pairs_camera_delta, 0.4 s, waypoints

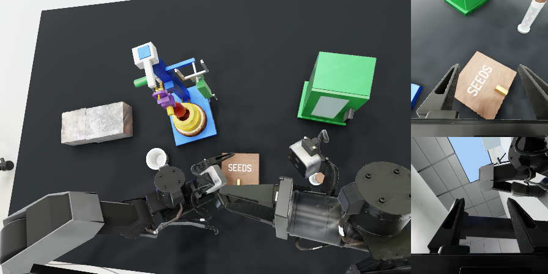R 36 88 385, -93 -12 35, 23 53 81, 56. L 77 80 632, 86 -37 34, 47 84 -26, 77. Camera 703, -23 -18 -96

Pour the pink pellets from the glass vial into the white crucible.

R: position x=+0 y=+0 z=+0 grip=+2 | L: position x=+57 y=+12 z=-10 rotation rx=+1.4 ry=+3.4 rz=+0.1 grip=+1
